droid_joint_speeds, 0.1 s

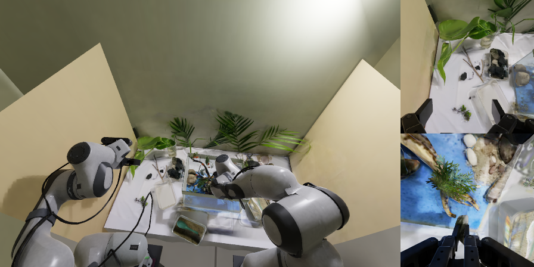R joints 5 2 20 -146 -15 132 17, 357 -186 89, -16 -28 -95, 33 -92 22, 11. L joints 6 -63 7 -161 1 126 7, 349 373 389, 47 0 -88, 4 -100 3, 88. Camera -73 -5 1109, 68 4 -73, 10 -99 3

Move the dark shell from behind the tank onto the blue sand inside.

[-0.03, 0.16, -0.02, -0.04, -0.14, 0.18, 0.11, 1.00, 0.00, 0.00, 0.00, 0.00, 0.00, 0.00, 0.00, 0.00]
